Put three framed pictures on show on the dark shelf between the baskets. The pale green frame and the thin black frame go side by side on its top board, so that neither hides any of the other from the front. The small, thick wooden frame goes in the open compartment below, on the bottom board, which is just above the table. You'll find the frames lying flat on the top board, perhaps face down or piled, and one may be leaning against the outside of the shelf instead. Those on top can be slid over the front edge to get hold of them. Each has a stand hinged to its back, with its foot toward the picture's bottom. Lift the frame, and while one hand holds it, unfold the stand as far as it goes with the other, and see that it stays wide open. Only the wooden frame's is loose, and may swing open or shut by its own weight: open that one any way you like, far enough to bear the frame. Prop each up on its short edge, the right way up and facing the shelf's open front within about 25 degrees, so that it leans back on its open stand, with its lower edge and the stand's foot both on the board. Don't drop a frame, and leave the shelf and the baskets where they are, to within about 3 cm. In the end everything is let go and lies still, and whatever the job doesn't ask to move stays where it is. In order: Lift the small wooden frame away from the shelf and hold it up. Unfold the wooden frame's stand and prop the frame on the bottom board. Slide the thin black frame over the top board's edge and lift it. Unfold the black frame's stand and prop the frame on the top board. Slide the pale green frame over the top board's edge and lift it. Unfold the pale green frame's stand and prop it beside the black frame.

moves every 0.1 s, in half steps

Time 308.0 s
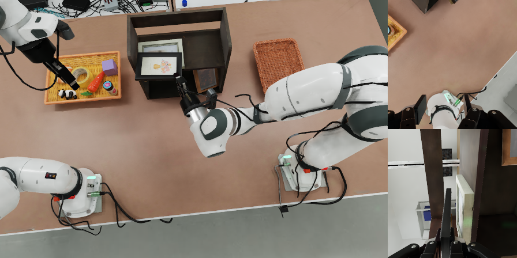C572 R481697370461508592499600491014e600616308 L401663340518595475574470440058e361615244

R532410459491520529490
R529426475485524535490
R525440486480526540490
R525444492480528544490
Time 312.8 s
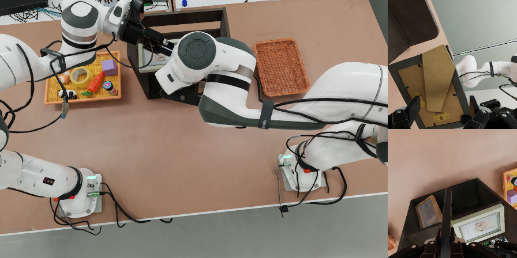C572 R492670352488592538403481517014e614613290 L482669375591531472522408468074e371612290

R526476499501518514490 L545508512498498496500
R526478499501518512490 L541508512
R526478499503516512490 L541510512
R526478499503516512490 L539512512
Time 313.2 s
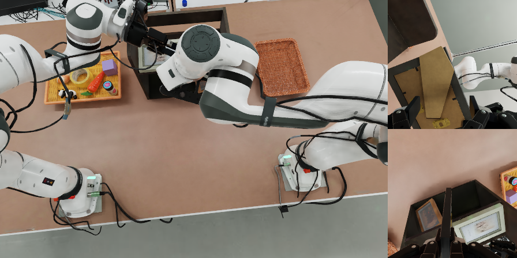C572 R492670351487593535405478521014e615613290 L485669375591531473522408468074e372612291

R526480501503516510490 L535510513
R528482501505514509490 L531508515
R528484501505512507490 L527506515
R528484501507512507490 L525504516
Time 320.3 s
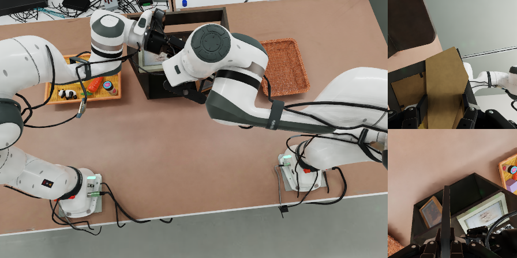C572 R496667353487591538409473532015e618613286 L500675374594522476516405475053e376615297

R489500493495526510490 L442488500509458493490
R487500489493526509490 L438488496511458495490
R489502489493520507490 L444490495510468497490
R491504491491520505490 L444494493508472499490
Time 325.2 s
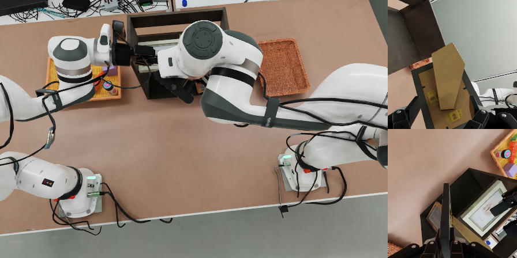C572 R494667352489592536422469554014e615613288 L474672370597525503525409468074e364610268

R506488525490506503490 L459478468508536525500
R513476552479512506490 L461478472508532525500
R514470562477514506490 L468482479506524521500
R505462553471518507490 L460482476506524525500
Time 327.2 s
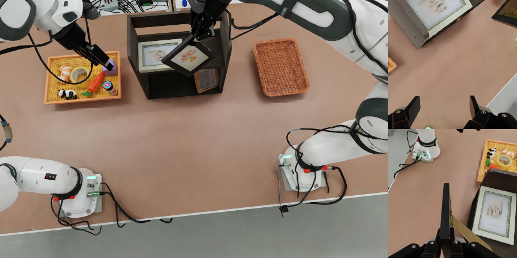C572 R497651372454586478464504593014e613613305 L423665357533594488580465451075e363612252

R517516534474520516490 L421490466507490529500
R526518543476520516490 L417490464509488531500
R532520545476522518490 L411492463509488531500
R532518539478520518490 L417494464507488529500
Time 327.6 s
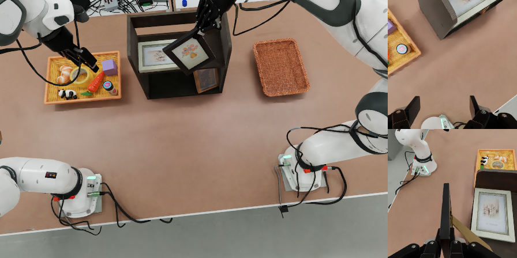C572 R500652379443578473472513595014e614613306 L411663355518598494588481456075e364614247

R538522546478522518490 L413496461509488529500
R541526550478522520490 L409500461509486531500
R538526546480520518490 L417502462507488529500
R543530552480520520490 L445504466504492518500e498520456
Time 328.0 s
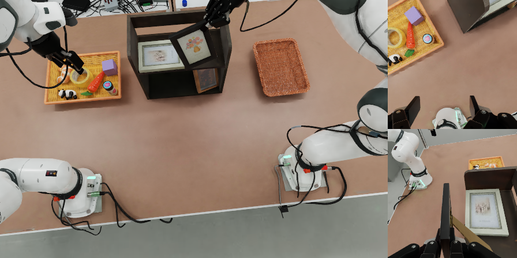C572 R506654388432568473481519596014e616613306 L398661353503600499593497462075e366616241

R545532557480522520490 L471506471503498508500e495514467
R541530554480520520490 L486510477
R543532556480520520490 L494510477
R543532558480520522490 L496510480
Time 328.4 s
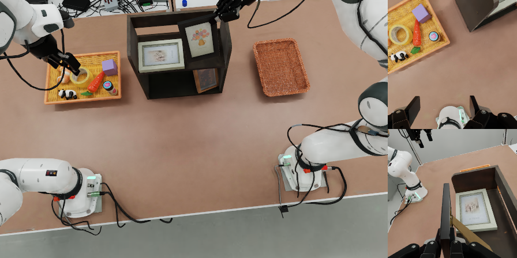C572 R514658399422557476489525596014e618613307 L396661352500600500593500464075e366617239

R535532554480518520490 L496510482
R527542557482516516490 L498508482
R515548556483512512490 L497504486
R501544546485506509490 L499500490
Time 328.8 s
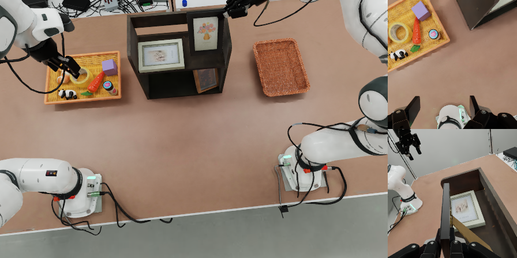C572 R521662407415549481496530595014e619613309 L396662350500600500593500464075e366618237

R490546539489502505490 L500498496
R483546534492500503490
R479542530492498503490
R478532522492496501490 L502502504
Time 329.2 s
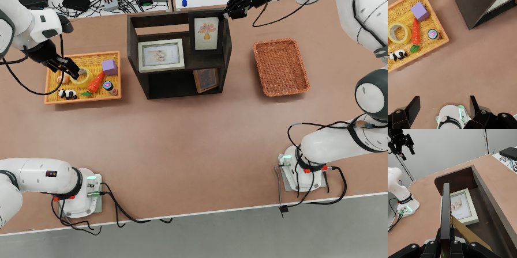C572 R521667411414547482497531595014e618613313 L395662349500600501593500463075e365618236

R478530516494496501490 L502502504
R481526514494496501490 L502500504
R481524512494496501490 L502500504
R479520508494496501490 L502500504
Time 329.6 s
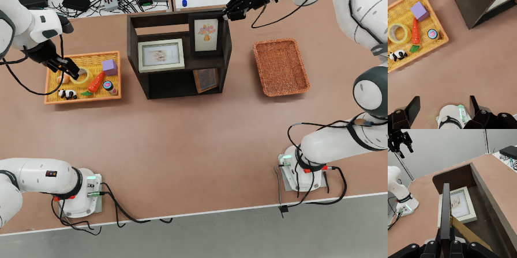C572 R521670412414547481497531595014e618614314 L395662349500600501593500462075e365618236

R479522508494498501490 L502500504
R479524506494498501490 L502500504
R480528504494498501490 L502500504
R480526502494496501490 L502500504
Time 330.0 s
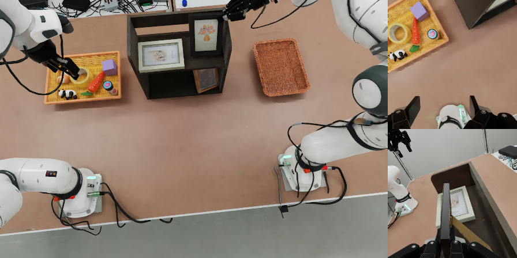C572 R521672413414548482497531595014e618614315 L395662349500600500593500462075e365618236

R480524500494496501490 L502500504
R480518500492496501490 L502498504
R480516500492496501490 L502498504
R480514500494498501490 L502496504
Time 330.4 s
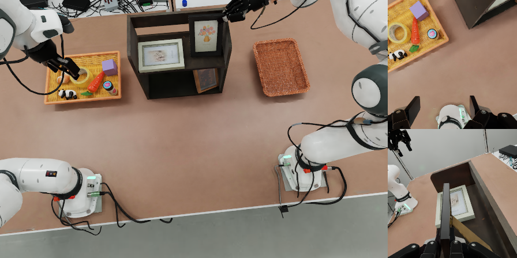C572 R521673413414547481497531595014e617614316 L395663349500600500593500462075e365618237

R480512500494498501490 L502496502
R480512500494498501490 L502496502
R486508503
R491502505
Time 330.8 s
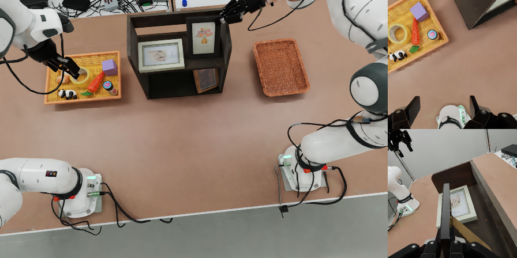C572 R519674413414546480495533594014e617614317 L396662350500600500593500462075e365618237

R497500506
hold
hold
hold
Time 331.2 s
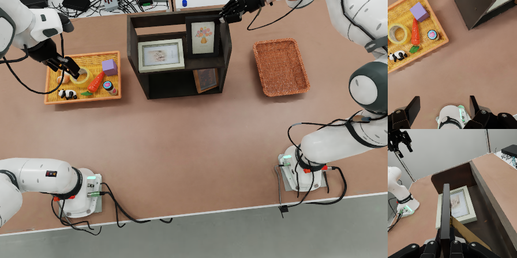C572 R518674413414546480495533594014e617614318 L396662350501600500593500462075e365618237

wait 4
R502500496
R502500496
R502500496
R502500496
R502500496
R502500496
R502500496
R502500496
R502500496
R502500496
hold
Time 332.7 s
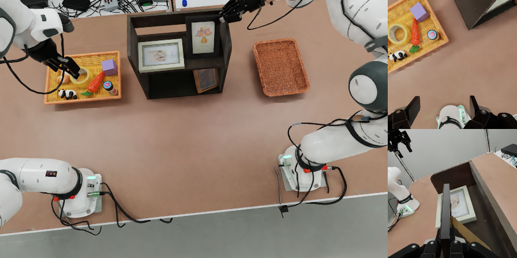C572 R518674414414546479496534594014e617615318 L396662350500600500593500462075e365618237

hold
R502500498500498500529 L506506503497512510500
R502500500500500500529 L512514505496526518500
R502500502500500500529 L517520510495538526500
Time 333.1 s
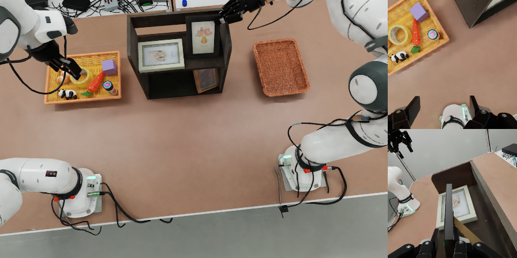C572 R518674413414546479495534594031e617615318 L396663350496600500590504457075e366617238

R502502502500500500518 L519522512493546527500
R502504502500500500506 L521520512493548527500
R502504502 L519516512491550527500
R522490506 L515514512491550527500
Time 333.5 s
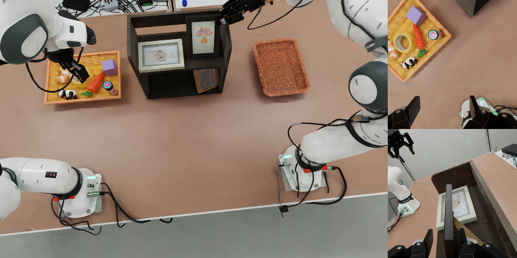C572 R519674413414546479495534594043e617615318 L399667351482598500577514438075e367615243

R543476510 L513510509491550527500
R561460514 L513508509489550527500
R573446517 L511506507489548529500
R573434515 L509504507489546527500
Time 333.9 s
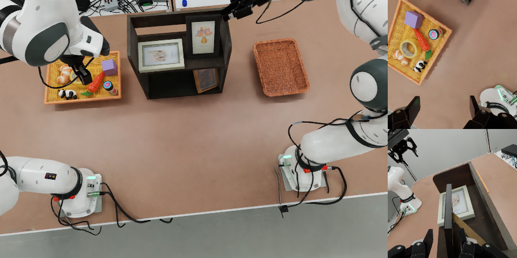C572 R527669416414546478495534594043e618614318 L401668352468595502558521421075e367614247

R567426511 L510504505490544525500
R552434505 L508502505492536519500
R544456484495502485500 L506502505490538521500
R542482464491504471500 L504500504490542523500
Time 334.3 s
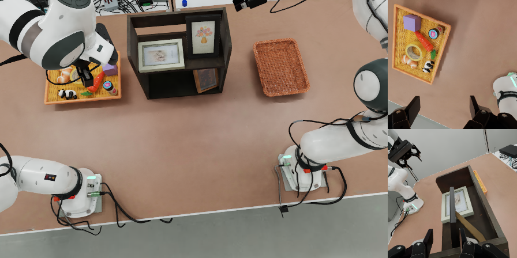C572 R536661417416549478497536593043e620614316 L403669353459591505539522411075e367613250

R541494448486504462500 L504500502489546527500
R540496440484504458500 L506500503487548527500
R540496438484506456500 L506500501487548529500
R538498439486506456500 L504500502487548529500
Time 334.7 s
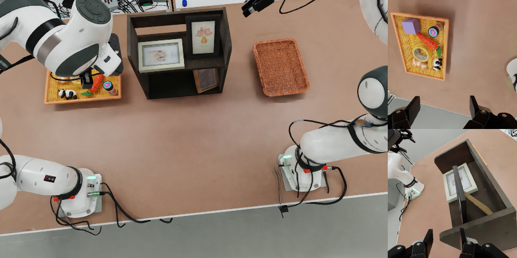C572 R544661409428565474508544589043e621613311 L404669353449585511515521403075e367613251

R538498439488508457500 L504500502485548529500
R538500439490510459500 L502502500485548531500
R538500439492514459500 L500504500485548531500
R540500440494514459500 L500504500485548531500
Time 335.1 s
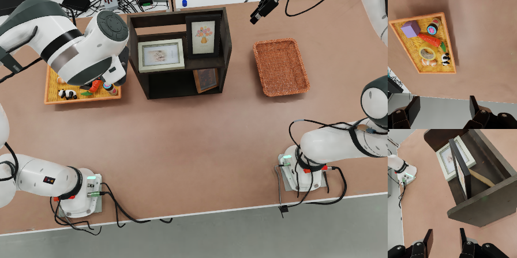C572 R551661401444578473524546585043e621612305 L405668354441579518490515402075e367612253

R540500438496518457500 L498506498485546531500
R540500436498518458500 L498504498487546531500
R540502436502522460500 L498504500487548533500
R541504434504522462500 L498506500487548533500
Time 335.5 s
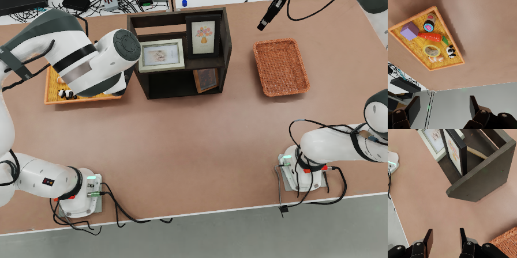C572 R557661393461589476543540581043e621612298 L405668354435571526467505406075e366612252

R543508432508524463500 L498506500485548533500
R545510430509526465500 L500508502485548533500
R545512430513528465500 L502508504487548531500
R547512430515530467500 L501510506487548531500
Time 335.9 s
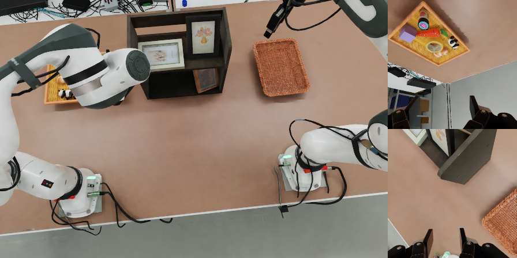C572 R564660385477596484561527575043e621613288 L406668354431563535448491415075e365612252

R549512430517530468500 L502510504487548531500
R551514433519532468500 L502510504487548533500
R551514433519532470500 L502510504489548533500
R551514435519530470500 L502510502489548533500
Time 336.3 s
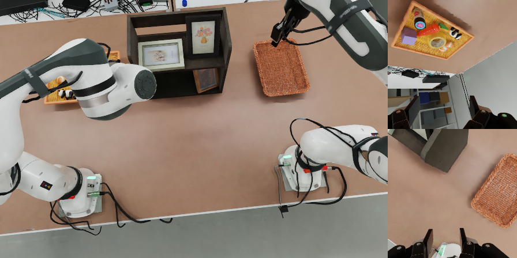C572 R571660377493600494576509564043e620616275 L409670356431556546434475429075e364612251

R537514451514520479500 L502512502489548535500
R523512468511510489500 L502512502489548535500
R514512483506502497500 L504514504489548535500
R509512493 L506516505489548535500
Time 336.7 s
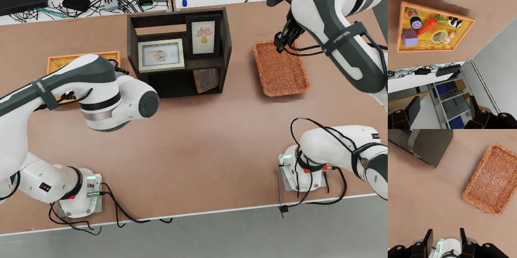C572 R574661372501600499581500558043e619619268 L411672357433548557426459447075e362613250

R504512498 L507520507489546535500
R502510498 L509522507491546535500
R500508498 L513526509490546537500
R498504500 L515528510490546537500
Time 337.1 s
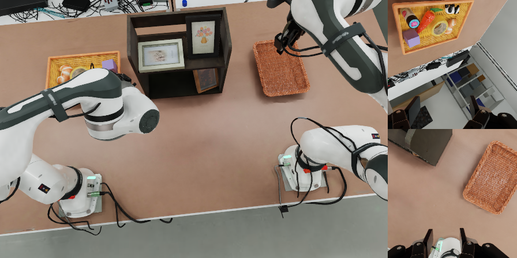C572 R575662372501600498582500558043e619619267 L415675360438540568425444465075e361613250

L519532510490546537500
L523536512490546539500
L527540515490544539500
L529544515490544539500
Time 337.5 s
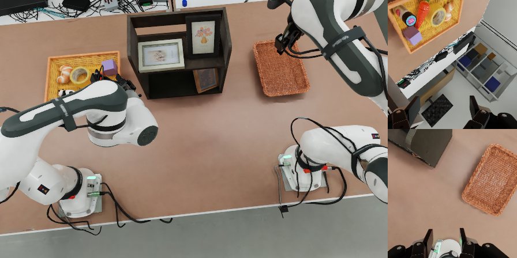C572 R575662372501600500581499559043e619619266 L419680362447533578431429483075e360613250

L534552517490544539500
R496500500 L540560520488544541500
R496500500 L544566522488542541500
R496500500 L548570523490542543500
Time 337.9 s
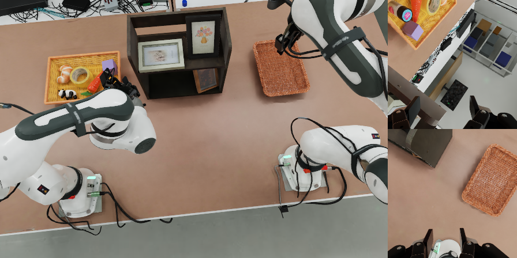C572 R575662372501600501580499559043e619619266 L425686366458527586444417499075e362612253

R496500500 L552576525490540543500
R496500500 L554580525490540543500
R496500500 L556584528490540543500
L557586530490540543500
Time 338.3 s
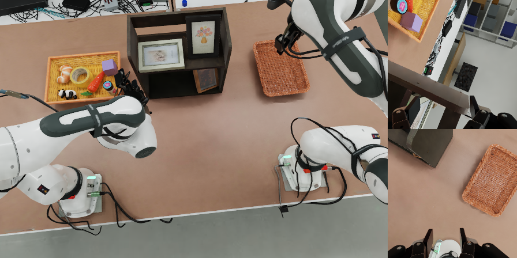C572 R575662372500600500580499559043e619619266 L434695370471522593463408510075e368611261

L553584531492536541500
L545578529492532537500
L540568524493528531500
L529548515492520521500
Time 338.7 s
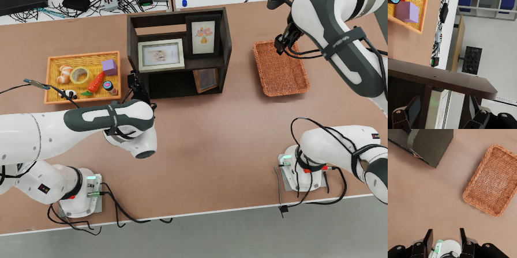C572 R574662372500600500580500559043e619619266 L441705374481520596481403516075e374611270

L525538512494516518500
L523530510494516518500
L523528510494516518500
L519530508494514516500
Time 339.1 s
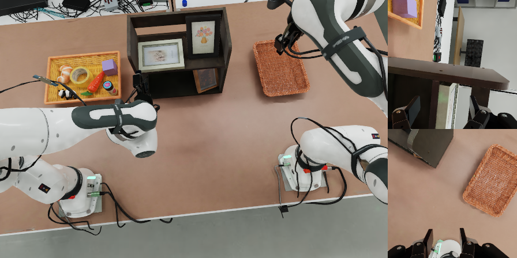C572 R574662372500600500581500559043e619619266 L444708376486520597488402518075e376611274

L515528508495512514500
L513528507495510514500
L513528507495510514500
L513528507495510514500
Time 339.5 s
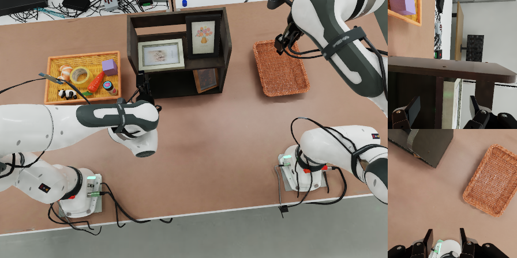C572 R574662372500600500581500559043e619619266 L446710377488520597493402519075e377611276

L511524507497510512500
L508520505497508508500
L502516502497506506500
L500512500497504506500
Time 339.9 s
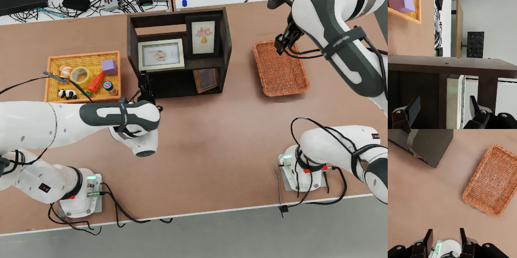C572 R574662372500600500581500559043e619619266 L447712378490520598496402519075e378612278

L500510500497504506500
L500510500497504506500
L498510500498504504500
L498510498
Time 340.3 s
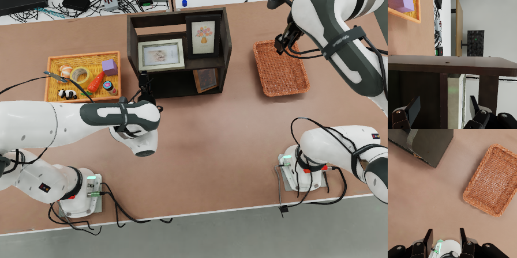C572 R574662372500600500581500559043e619619266 L448713378491520598497402520075e379612279

L496506498
L496504498
L496500496
L496498498
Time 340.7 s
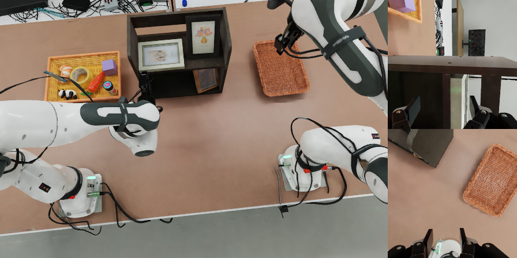C572 R574662372500600500581500559043e619619266 L447714378492521597498402521075e379612279

L498498498
L498496498
L498496498
L498494498
L498494498
L498494498
L498494498
L498494498
L498494498
L498496500
hold
